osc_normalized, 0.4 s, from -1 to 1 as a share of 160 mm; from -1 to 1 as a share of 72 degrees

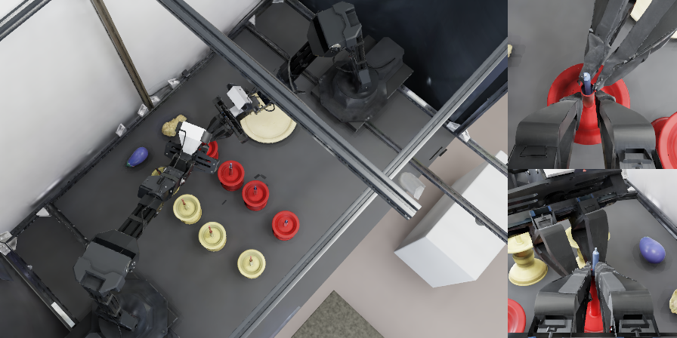R 186 -25 138, 21 97 -15, 98 -22 -1, 3. L 186 -7 105, 26 -65 -72, -93 -37 0, 10. Camera -250 230 1462, 20 -20 -96, -72 -69 0

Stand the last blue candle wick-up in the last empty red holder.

[0.005, -0.001, 0.002, 0.002, 0.000, 0.000, 0.48, 0.000, 0.000, 0.000, 0.000, 0.000, 0.000, 1.00]
